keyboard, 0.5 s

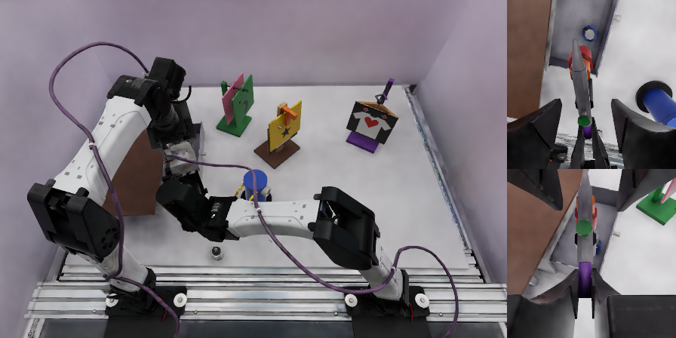R -196 656 414, -33 22 92, 94 -2 34, 13. L -215 613 478, -11 90 42, 95 -2 30, 56. Camera 827, -2 84 54, 100 3 0

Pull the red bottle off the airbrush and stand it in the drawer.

R> f1 x13 L> x1
